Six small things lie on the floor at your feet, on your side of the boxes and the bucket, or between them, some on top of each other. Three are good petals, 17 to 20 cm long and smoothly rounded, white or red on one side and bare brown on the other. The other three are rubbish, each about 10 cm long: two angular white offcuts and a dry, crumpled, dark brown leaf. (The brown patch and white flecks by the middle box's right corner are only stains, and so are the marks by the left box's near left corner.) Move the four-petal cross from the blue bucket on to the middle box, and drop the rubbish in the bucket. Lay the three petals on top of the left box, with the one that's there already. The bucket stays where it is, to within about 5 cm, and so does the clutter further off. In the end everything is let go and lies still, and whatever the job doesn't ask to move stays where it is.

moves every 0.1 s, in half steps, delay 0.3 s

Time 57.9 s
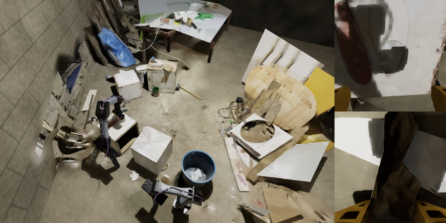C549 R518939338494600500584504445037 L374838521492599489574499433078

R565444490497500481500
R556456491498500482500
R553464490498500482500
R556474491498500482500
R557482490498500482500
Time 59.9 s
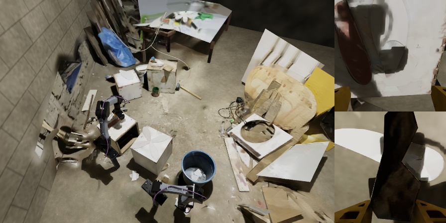C549 R526927337502600498583497445037 L374838521492599489574499433078

R487482513507502507500
R474462523514506515500
R466420533521510522500
R454388543527512528500
R452358547528516530500
R451342550530520528500
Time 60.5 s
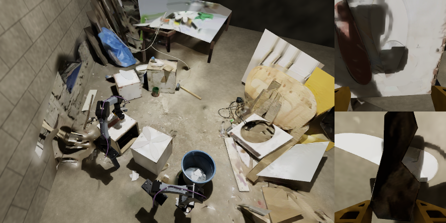C549 R528923337502600501583499445037 L374838521492599489574499433078

R454334550527520528500
R453334553526520526500
R463342557519516523500
R467352561513512520500
R484378579502500518500
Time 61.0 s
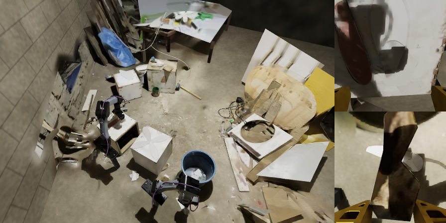C549 R531892343501599514580508440037 L374838521492599489574499433078

R500400590493490516500
R520436610484478515500
R535462620472472513500
R533490628468468513500
R525514629466466517500
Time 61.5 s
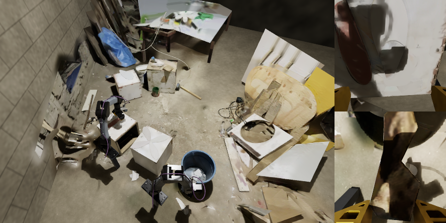C549 R537864357503598518583508445037 L374838521492599489574499433078

R512534613467470519500
R508536599467474516500
R510534579474482512500
R512532568480486506500
R504528536484494505500
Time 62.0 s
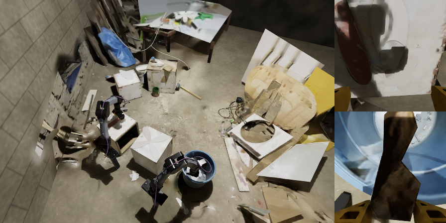C549 R549861389500600508596503471037 L374838521492599489574499433078

R498526511489500505500
R491522489487504506530
R489522483487504506530
R491518486490508506517
R494516490489512505500
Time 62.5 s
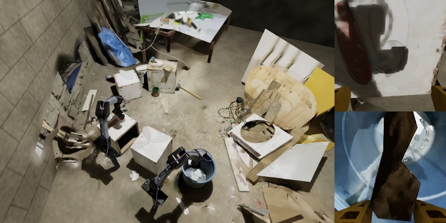C549 R553862403500600506598501482042 L374838521492599489574499433078

R488512470493530504516
R485508450496550505516
R470502408500574504509
R467488377504594502500
R475490362510608496500
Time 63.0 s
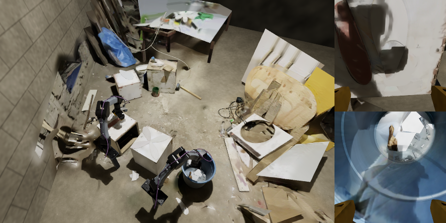C549 R552863402499600505597502476077 L374838521492599489574499433078

R487504366512614493500
R494542378512616493500
R501568388511618491500
R510592404508620490500
R513612412506622491500
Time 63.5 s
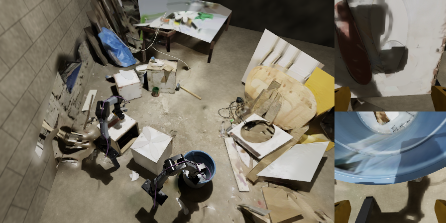C549 R545863375500600507567505426082 L374838521492599489574499433078

R507640422503622498500
R499654427503624501500
R494662435501622502500
R494664438498622501500
R495662444496614500500
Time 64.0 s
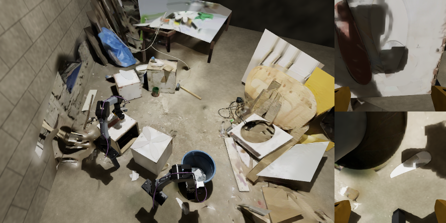C549 R544882356506600507499507400082 L374838521492599489574499433078

R497658447493606500500
R489638453491586501500
R474622459490570506500
R464590469489544509500
R457570477491522513500
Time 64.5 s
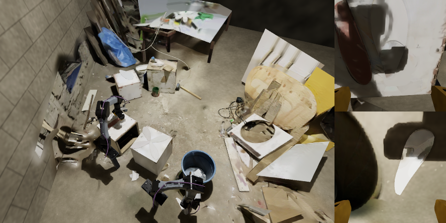C549 R540913346503600506437507423082 L374838521492599489574499433078

R460544482490512511500
R467530485492508510500
R468520487491506508500
R469518489491506508500
R468518487491506508500
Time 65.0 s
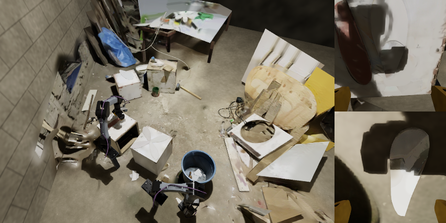C549 R538927343502600505422505437082 L374838521492599489574499433078

R466520488492506510500
R469516489494504509500
R479510492494504506500
R492504495
hold
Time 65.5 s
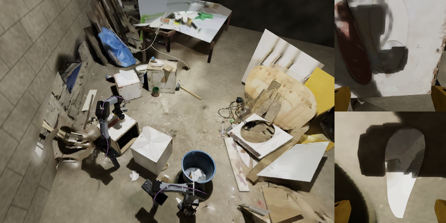C549 R536928342500600503421502438082 L374838521492599489574499433078

hold
hold
hold
R505516492502502499500
R510532482501506497500
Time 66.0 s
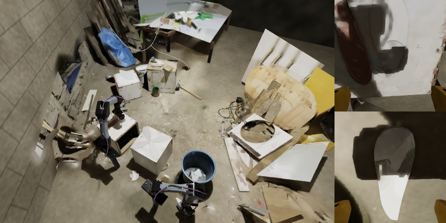C549 R535929341499600501420499440082 L374838521492599489574499433078

R509552480501508497500
R507560484502506499500
R505548492
R503534498
R503518501
R504514500
